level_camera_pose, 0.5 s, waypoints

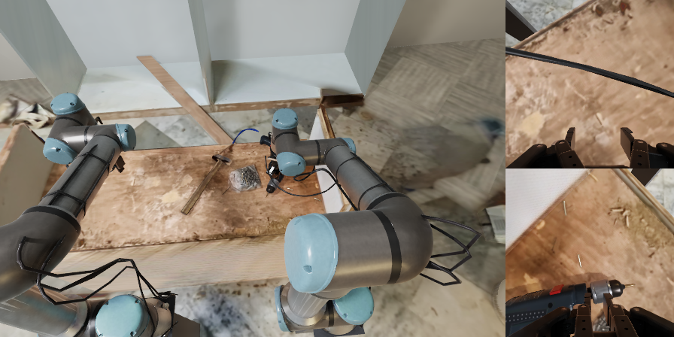R 94 913 564, 0 100 0, -64 0 -77, 20. L -516 853 564, 1 100 -1, -89 1 46, 62. Camera 1027, 0 84 54, 100 0 0
R524728391500600500436500423020 L371713391501600499411501546062

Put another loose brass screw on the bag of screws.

R537743390500600500454500411020
